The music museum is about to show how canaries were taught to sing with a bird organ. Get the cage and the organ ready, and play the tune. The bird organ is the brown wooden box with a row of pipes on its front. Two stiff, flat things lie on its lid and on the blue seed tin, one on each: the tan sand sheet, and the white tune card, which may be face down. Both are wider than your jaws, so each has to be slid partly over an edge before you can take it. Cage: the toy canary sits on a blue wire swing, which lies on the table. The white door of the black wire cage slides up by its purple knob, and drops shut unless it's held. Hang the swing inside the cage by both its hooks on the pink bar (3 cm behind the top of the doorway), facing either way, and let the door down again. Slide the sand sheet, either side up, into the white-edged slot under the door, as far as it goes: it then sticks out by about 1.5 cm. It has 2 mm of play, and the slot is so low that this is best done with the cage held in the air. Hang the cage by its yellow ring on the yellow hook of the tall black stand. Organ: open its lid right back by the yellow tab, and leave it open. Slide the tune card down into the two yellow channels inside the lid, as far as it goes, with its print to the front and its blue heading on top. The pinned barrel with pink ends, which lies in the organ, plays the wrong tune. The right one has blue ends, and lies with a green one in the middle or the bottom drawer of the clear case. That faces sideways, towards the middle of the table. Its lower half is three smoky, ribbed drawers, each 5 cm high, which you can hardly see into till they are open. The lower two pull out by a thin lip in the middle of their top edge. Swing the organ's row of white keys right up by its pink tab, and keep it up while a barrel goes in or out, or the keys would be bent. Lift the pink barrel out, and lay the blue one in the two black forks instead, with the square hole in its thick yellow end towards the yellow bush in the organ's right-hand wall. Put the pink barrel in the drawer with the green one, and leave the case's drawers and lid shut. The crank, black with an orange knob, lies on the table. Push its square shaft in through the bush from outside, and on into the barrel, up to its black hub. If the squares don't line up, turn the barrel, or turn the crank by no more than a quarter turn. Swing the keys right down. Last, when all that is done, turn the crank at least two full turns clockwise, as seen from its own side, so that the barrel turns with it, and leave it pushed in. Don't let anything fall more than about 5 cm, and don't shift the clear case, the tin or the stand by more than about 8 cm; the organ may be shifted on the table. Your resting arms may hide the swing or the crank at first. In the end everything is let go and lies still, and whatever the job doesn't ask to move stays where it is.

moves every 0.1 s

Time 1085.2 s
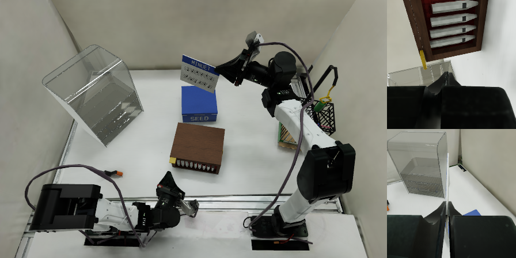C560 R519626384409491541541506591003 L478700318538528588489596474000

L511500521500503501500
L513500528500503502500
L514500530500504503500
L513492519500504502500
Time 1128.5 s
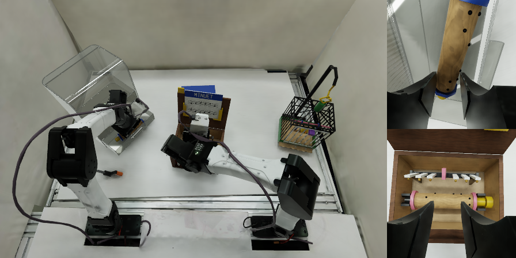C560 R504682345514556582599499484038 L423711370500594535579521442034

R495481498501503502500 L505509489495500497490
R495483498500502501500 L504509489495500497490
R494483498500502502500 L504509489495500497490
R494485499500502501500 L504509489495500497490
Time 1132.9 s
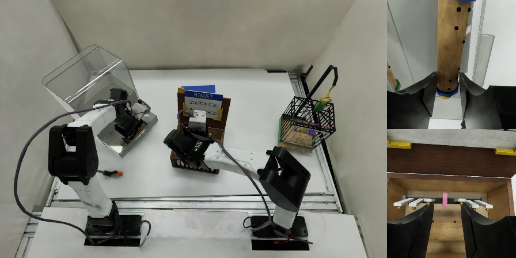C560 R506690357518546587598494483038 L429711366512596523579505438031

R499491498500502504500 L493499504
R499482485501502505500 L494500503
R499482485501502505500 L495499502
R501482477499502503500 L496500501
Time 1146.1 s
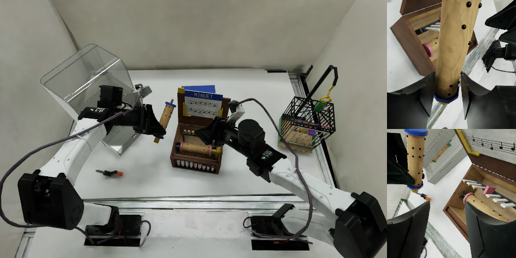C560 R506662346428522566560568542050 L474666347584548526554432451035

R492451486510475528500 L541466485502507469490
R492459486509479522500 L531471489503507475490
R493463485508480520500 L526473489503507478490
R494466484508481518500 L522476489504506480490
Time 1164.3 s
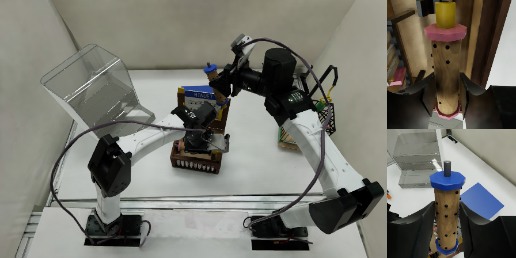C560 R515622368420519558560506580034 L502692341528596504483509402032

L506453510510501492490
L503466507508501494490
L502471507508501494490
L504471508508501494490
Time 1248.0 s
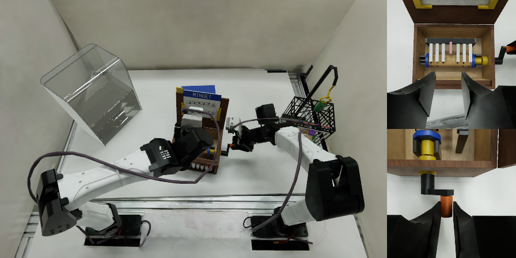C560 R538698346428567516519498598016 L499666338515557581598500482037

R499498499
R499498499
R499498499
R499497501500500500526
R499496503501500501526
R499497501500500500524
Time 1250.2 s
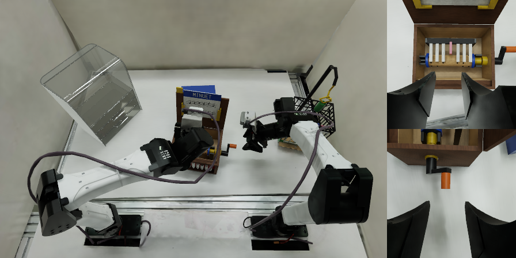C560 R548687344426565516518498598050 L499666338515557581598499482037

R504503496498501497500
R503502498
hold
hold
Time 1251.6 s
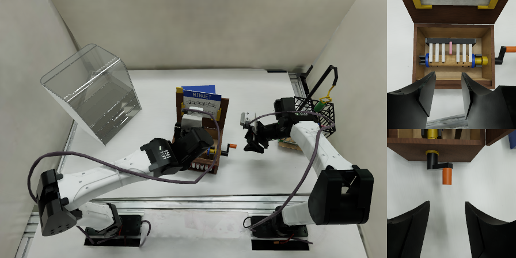C560 R549687344427567516519498598050 L499666338515557581598499482037

hold
hold
hold
hold
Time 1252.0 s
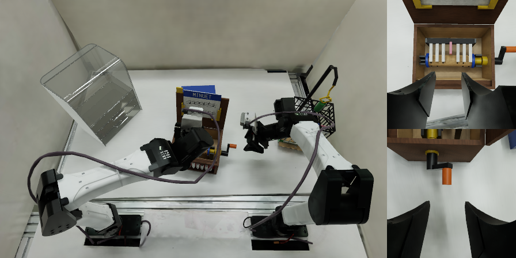C560 R549687344427567516519497598050 L499666338515557581598499482037

done
